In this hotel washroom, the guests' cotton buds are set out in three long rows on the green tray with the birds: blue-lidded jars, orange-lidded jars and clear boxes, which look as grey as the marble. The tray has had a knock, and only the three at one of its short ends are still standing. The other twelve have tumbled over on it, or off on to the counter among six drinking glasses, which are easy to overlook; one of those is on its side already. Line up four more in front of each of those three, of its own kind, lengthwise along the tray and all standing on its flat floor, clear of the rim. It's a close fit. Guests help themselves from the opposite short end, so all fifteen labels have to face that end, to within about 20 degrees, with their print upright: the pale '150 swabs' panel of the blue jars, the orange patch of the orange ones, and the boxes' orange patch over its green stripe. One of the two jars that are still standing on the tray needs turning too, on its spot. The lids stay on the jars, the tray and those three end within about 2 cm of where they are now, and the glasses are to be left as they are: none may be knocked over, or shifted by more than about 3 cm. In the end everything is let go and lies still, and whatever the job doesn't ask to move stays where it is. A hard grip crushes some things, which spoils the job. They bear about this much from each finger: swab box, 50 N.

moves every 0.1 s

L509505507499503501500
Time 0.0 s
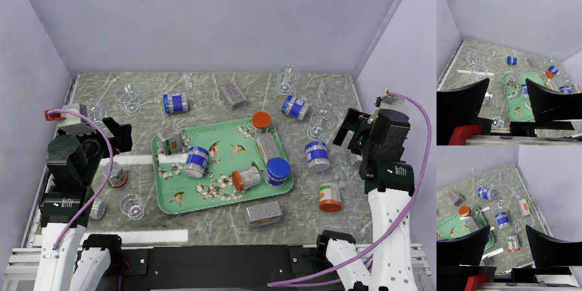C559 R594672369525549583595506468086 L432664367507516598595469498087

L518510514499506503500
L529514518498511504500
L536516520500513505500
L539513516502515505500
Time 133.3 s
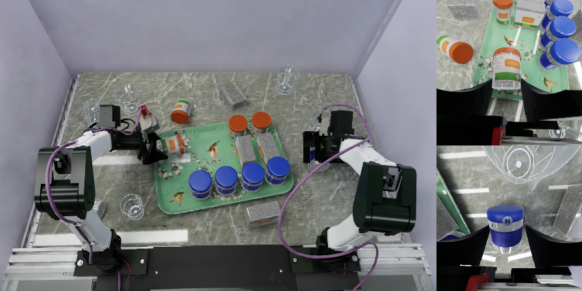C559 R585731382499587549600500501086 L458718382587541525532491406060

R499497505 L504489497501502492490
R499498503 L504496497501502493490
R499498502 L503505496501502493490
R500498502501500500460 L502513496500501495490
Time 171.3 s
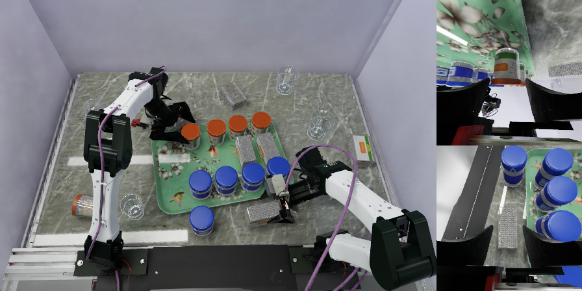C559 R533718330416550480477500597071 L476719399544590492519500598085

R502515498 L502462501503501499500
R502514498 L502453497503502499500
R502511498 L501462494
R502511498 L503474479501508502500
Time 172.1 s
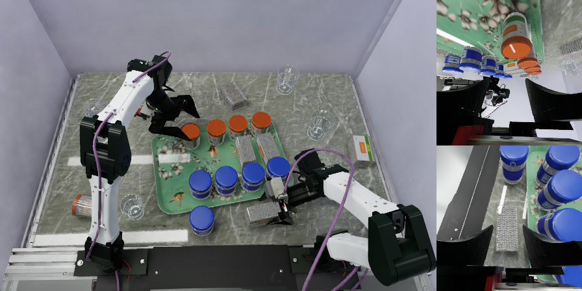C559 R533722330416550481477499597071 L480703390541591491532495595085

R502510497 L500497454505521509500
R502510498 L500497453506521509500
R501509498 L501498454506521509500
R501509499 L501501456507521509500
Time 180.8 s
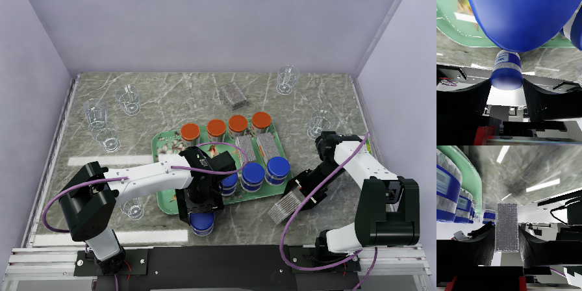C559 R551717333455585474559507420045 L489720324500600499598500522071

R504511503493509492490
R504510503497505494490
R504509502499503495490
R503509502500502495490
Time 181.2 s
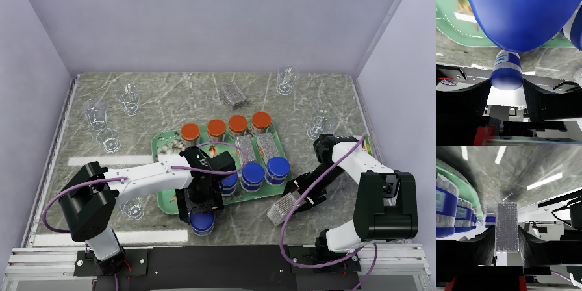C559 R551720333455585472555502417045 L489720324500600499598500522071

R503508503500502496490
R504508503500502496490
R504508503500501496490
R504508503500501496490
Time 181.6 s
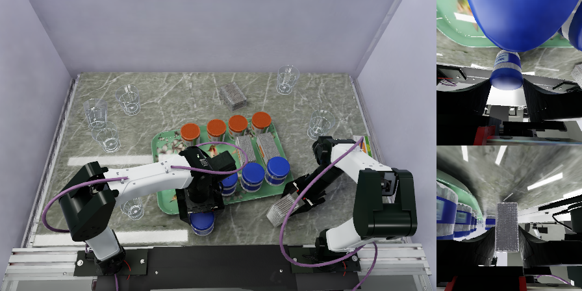C559 R551723333456585472555502416045 L489720325500600500598500522071

R504505503501501496490
R504503503501501496490
R504500502500501496490
R503499502500501496490
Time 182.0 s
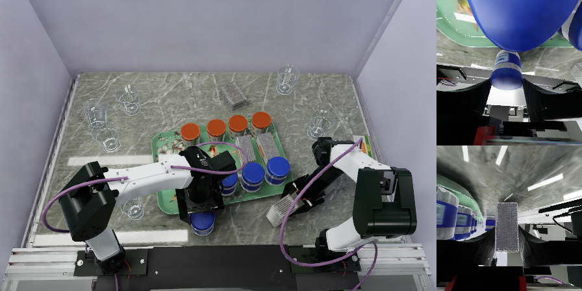C559 R551724333456585473555502416045 L489720325500600500598500522071

R503499502500501496490
R503499502500501496490
R503499502500501497490
R503498502
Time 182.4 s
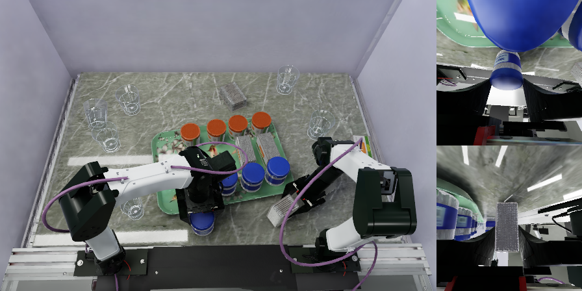C559 R552725333457586473554500416045 L489720325500600500598500522071

R502497502
R501497502
R500496502
R499496502
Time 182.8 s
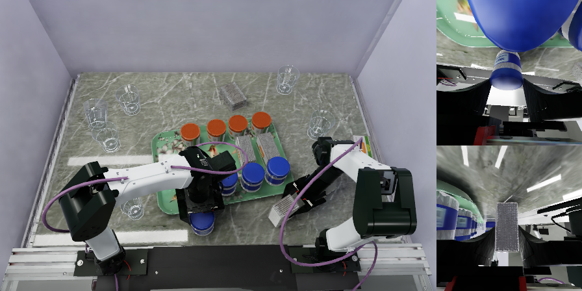C559 R552725333458587473554500416045 L489720325500600500598500522071

R499497502
R499498501
hold
hold
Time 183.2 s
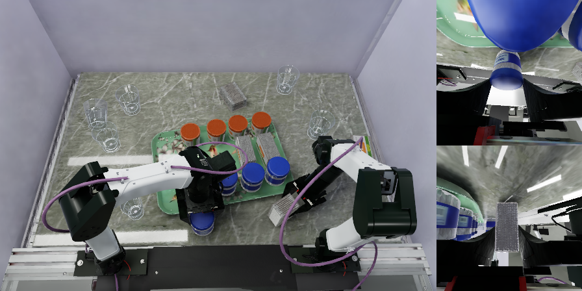C559 R552724334458587473554500416045 L489720325500600500598500522071

hold
hold
hold
hold
R500499500500500500520 L501485500501500499490
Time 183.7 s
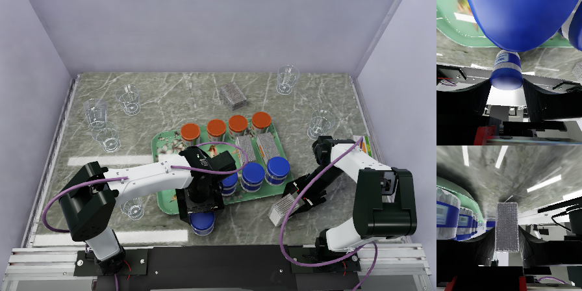C559 R552724334458587473554500416045 L489720325501600500598500522071

R500499500500500500520 L502471501501500498490
R500500500500500500519 L498458501501494498490
L491452498500488499490
L485464495499488501490
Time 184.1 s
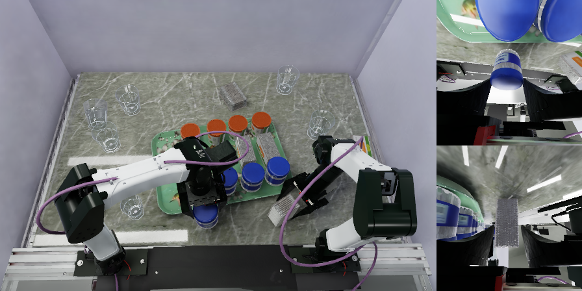C559 R552724334458587473554500416064 L492708327506600503597494525071

L477470495498482502490
L471476496497477504490
L465481500496472504490
L463484503497469504490
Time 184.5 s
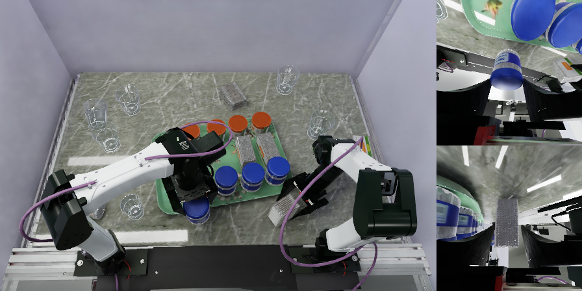C559 R552724334458587473554500416064 L485701328504600503590495544071

R504492504501500500500 L462492506497469505490
R508482508502499501500 L461501506496469506490
R512473510 L461509509495469506490
R514469509 L463512511495469506490
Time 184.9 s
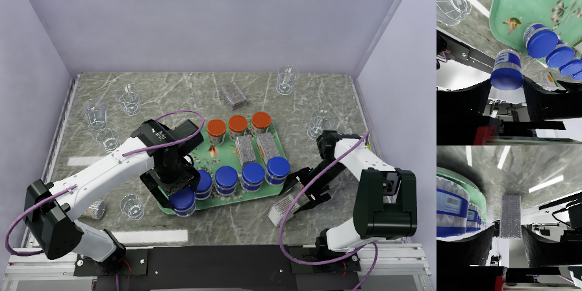C559 R554719338457587476553502415064 L475698333502600502573497569071

R517466504 L469512517497470503490
R519463501498496499500 L474512521499470502490
R525463502502494497500 L479516521499471501490
R530465503505491494500 L484519522499471501490
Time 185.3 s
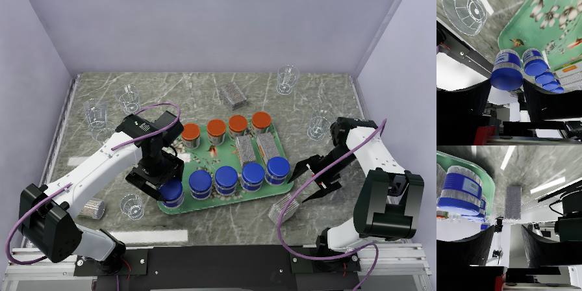C559 R559708342457588480552506415064 L466701339501600501550499587071

R534478503510487491522 L490520518498475500490
R537489505514484488522 L495519515498478500490
R540499507518482486516 L498519512497481500490
R544504511520482485500 L499520511497482500490
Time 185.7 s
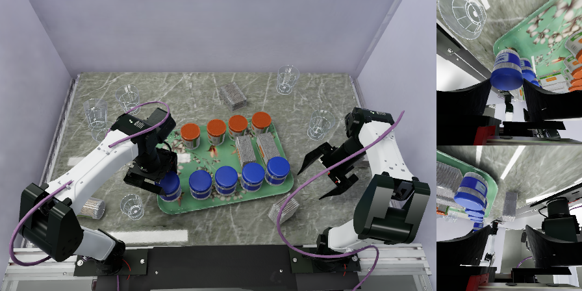C559 R568703345466593487561511421086 L464704345502600503532497595071

R547509517522481484500 L501521507497486501490
R549513522525481483500 L503521503497490501490
R550515525525480482500 L505521500497494501490
R551516526525480481500 L505522499497495501490
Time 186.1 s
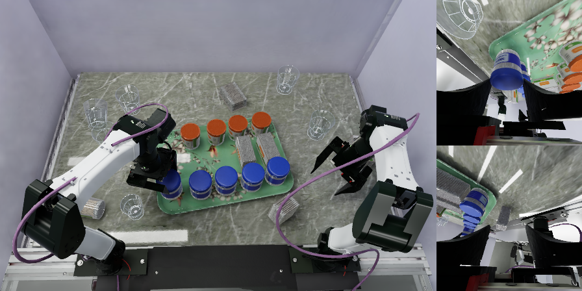C559 R578705348476597501571518432086 L465706348502600503524497597071

R551518525523480481500 L505522497496497501490
R551518525523481481500 L506521496496498502490
R549516529524481482500 L506520495496498502490
R548514532526480483500 L505520495497498502490
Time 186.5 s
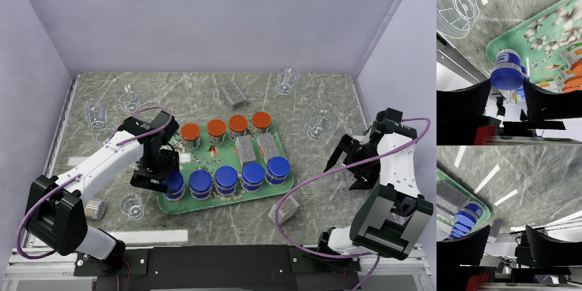C559 R592709354488597520583521448086 L466710348502600503523497597071

R548512534527480482500 L503519495497498502490
R549512535527480481500 L502518495497499502490
R549511536527480481500 L502517495496499502490
R548511538527480480500 L502518494496499502490
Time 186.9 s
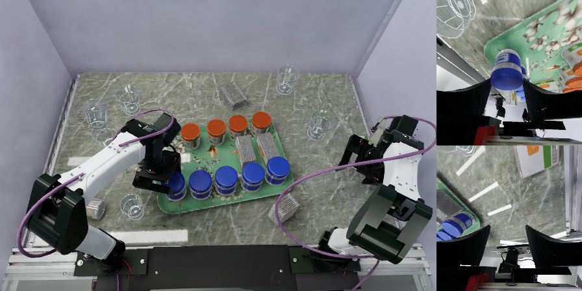C559 R604714360496592538591519464086 L467712349502600503522496597071

R545510537525481481500 L502518493496499502490
R541511535523482482500 L501517493496500502490
R531507529518486486500 L501515493496499502490
R528507527516487487500 L500515494496499502490
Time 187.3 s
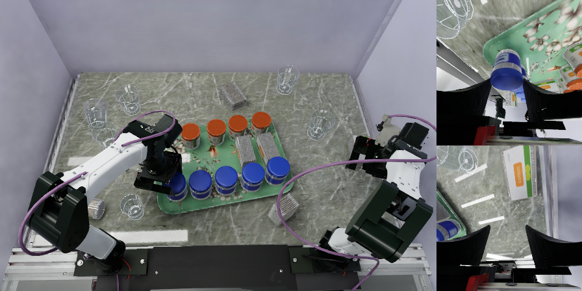C559 R613716366500585552596514477086 L468713349502600503523496597071

R525506525515488488500 L500515493496499502490
R521505521513490490500 L500515493496499502490
R520506519512491491500 L499514493496499503490
R518506518511492491500 L498513493496499503490
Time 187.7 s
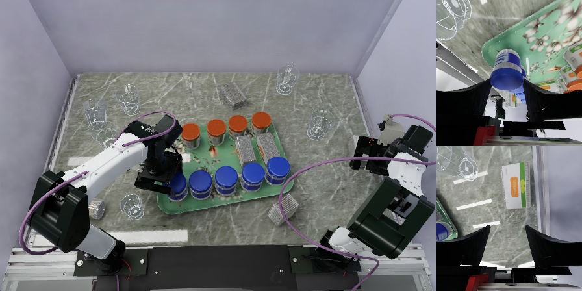C559 R618718370501580561598510486086 L468714349502600503523496597071

R516506516510493492500 L497512493496499503490
R514506515509494492500 L498512493497499503490
R514505514509494492500 L498512493496499502490
R514505513509494492500 L498512493496499502490
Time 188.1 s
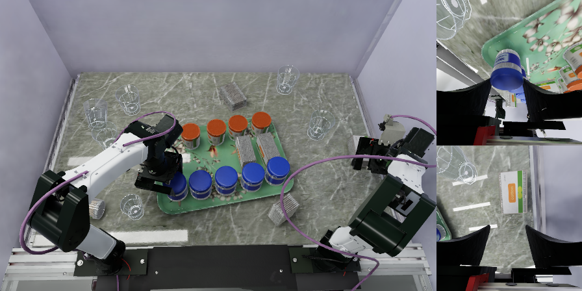C559 R620719372501576565599507490086 L468714349502600503523496597071

R514506512508496493500 L498512492496499502490
R514507512507497493500 L498510493497499502490
R513506511506497493500 L499506496
R511504510505497494500 L500502499
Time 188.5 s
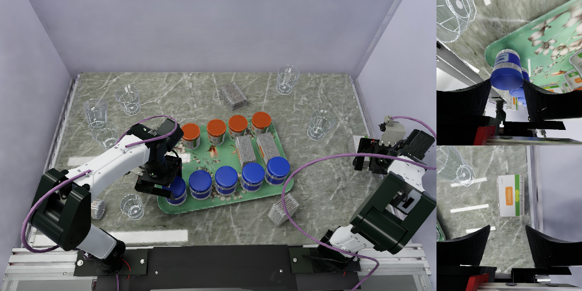C559 R622720374502574567599505491086 L467717347501600500522500597071

R509503508504498495500
R508503507504498495500
R507502507504498495500
R507503506504498495500
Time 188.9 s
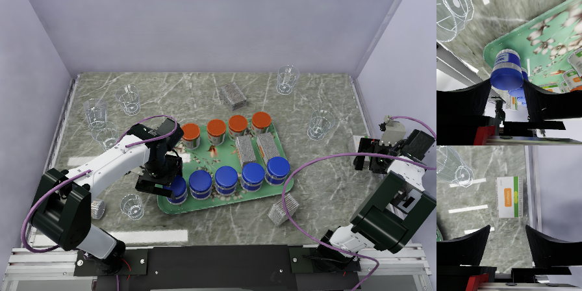C559 R623720374503573568600503492086 L468717348501600501522499598071

R506502505503498496500
R505501505502499497500
R504498504502499498500
R503498503
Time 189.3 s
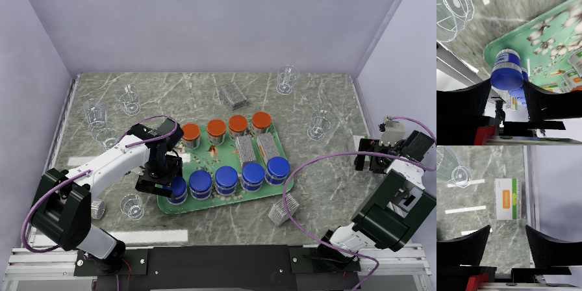C559 R624721375504572570600501493086 L468717348501600501522499598071

R501498501
hold
hold
hold
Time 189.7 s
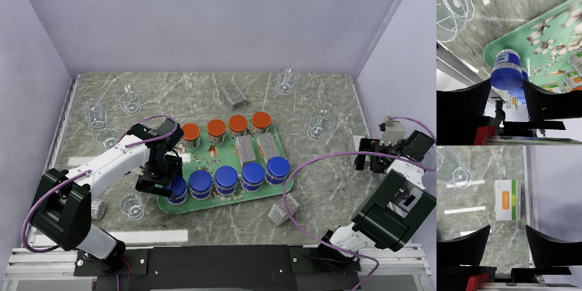C559 R624721376504571570600500494086 L468717348501600501522499598071

R500505507499501500500 L500500499500500500516
R500510514499502499500 L500500499499500500516
R501511516 L500500499500500500516
R502507516
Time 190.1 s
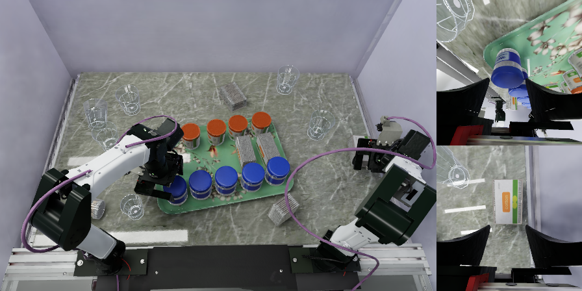C559 R624725378503572569600501495086 L468717348501600501522499598086

R503502514501503498500
R505499514502503498500
R504499514502503499500
R504500513
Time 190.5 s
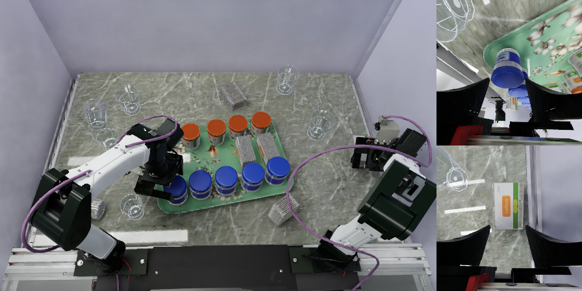C559 R624726380503572569600501494086 L468717348501600501522499598086

R504499512 L501490501
R504499512 L501480502501500499500
R505498511502502498500 L501468502
R505498510501502498500 L502457502503500498500
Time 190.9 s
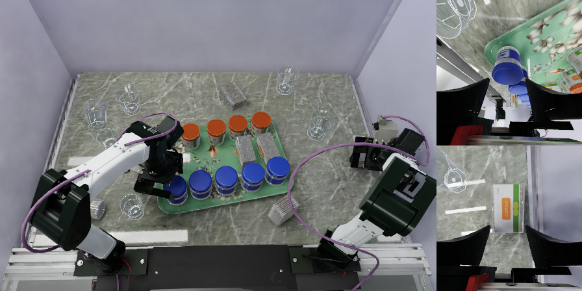C559 R624728381503572570600501494086 L468713348501600501522499598086

R505498509 L488456502507506501500
R505498509 L474458501509512504500
R505496508 L473469499508512505500
R504496507 L466471500510516507500
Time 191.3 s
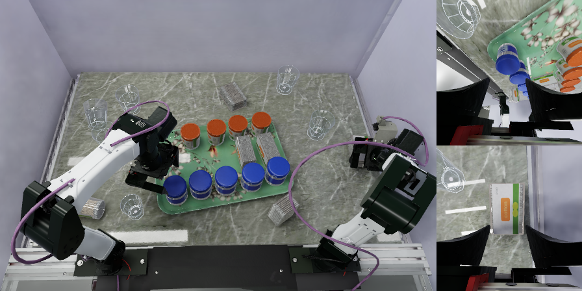C559 R624730382503572569600502494086 L464704348501600507529493595086

R503495506501501498500 L463472499511520508500
R503495506 L456473497512523508500
R503496505 L452474495512524508500
R503496505 L451478496514525509500
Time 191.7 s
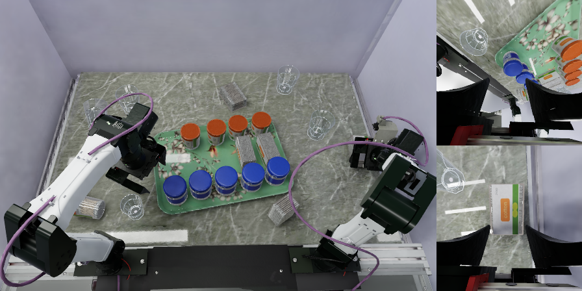C559 R624730382503572569600502494086 L453697347499599517545486588086

R503496505 L451485497514527510500
R503496505 L453491495513528510500
R502496505 L456492496513529508500
R503496505 L457493499515530509500
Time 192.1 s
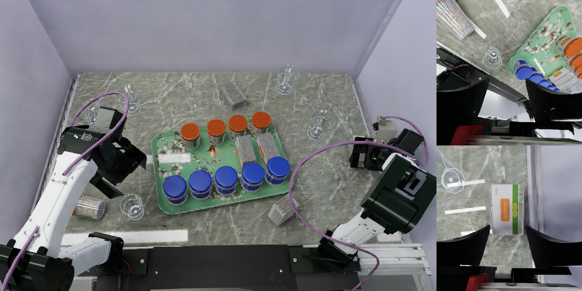C559 R624729382503572569600501494086 L441694343497597525560482578086

R502496505 L458493500516531509500
R503496504 L459495501517532511500
R502497503 L459495502518532512500
R501498501 L461497503518533513500
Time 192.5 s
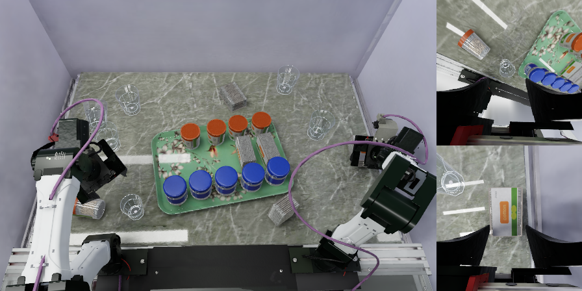C559 R625729383505572570600500494086 L427694340496593537576479561086

L462497505519533513500
R500500500500500501460 L465498506519534514500
R500500500500500500460 L466499507520534515500
R499500500500500500460 L469502508520535516500
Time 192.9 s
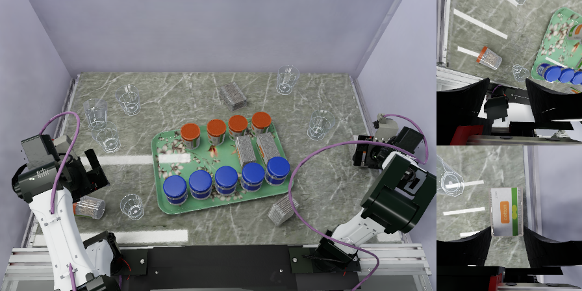C559 R625729383505572570600500493069 L414696336498587550590480539086

R499500500500500500460 L470503508521535516500
R499500500500500500460 L474507509521534516500
R499500500500500500460 L476509509522533516500
L482512510521531515500
